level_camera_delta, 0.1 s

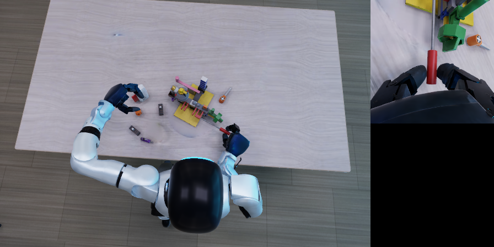R 181 939 181, -25 79 56, 41 -44 80, 13, tips -15 80 125, -14 100 124, -51 51 54. L -175 807 272, 74 66 -13, 26 -10 96, 35, tips 4 60 127, 4 104 133, 43 43 56. Camera 996, 0 97 23, 100 0 0

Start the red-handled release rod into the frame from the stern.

R497500501500500500487i500500500m500500500 L500500500500500500505t500500500i500500500m500500500
